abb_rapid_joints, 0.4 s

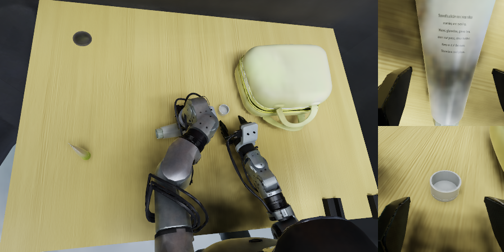R joints -26 -8 14 9 11 15 0, 374 -73 37, 91 27 -32, 29 -96 -1, 64. L joints -85 18 -70 50 8 55 -75, 343 96 33, -3 7 -100, -96 -28 1, 70. Camera 146 206 715, 28 -19 -94, -1 -98 19
T_ROB_R: MoveAbsJ [-25.6,-7.6,13.6,9.0,10.6,15.1,0.4], vmax, fine, tool0;
T_ROB_R: g_MoveTo 64.1;
T_ROB_L: MoveAbsJ [-85.3,17.9,-70.1,49.5,7.8,55.4,-75.5], vmax, fine, tool0;
T_ROB_L: g_MoveTo 69.9;

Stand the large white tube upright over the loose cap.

T_ROB_R: MoveAbsJ [-33.6,-5.3,12.4,25.7,10.1,6.6,1.7], vmax, fine, tool0;
T_ROB_R: g_MoveTo 63.0;
T_ROB_L: MoveAbsJ [-83.6,16.4,-68.6,54.2,7.4,52.1,-72.6], vmax, fine, tool0;
T_ROB_L: g_MoveTo 70.2;
